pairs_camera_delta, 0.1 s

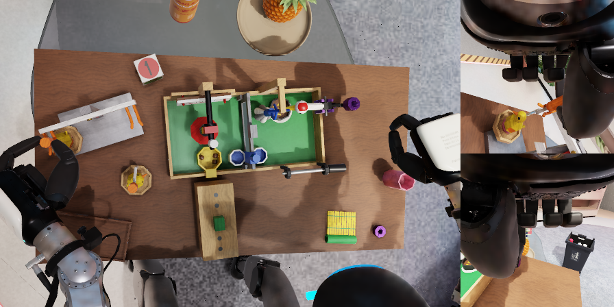R 315 -45 779, -27 -44 86, 14 87 48, 0, tips -29 -90 197, -27 -105 208, -11 -72 124, 12 -75 124, 33 -86 130. L -298 -20 644, 6 -87 49, -97 -18 -19, 14, tips 3 85 197, 4 118 204, 10 76 122, 32 81 120, 54 87 122. Camera 1016, 18 4 -98

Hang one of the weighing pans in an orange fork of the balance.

R: position x=+0 y=+0 z=+0 rotation rx=+0.0 ry=+0.0 rz=+0.0 index index_x=+0 index_y=+1 index_z=+0 middle middle_x=+0 middle_y=+0 middle_z=+0 ring ring_x=+0 ring_y=+0 ring_z=+0 | L: position x=+0 y=+1 z=+3 rotation rx=-0.3 ry=-0.1 rz=-0.1 grip=-14 thumb thumb_x=+0 thumb_y=+0 thumb_z=+0 index index_x=+0 index_y=+0 index_z=+0 middle middle_x=+0 middle_y=+0 middle_z=+0
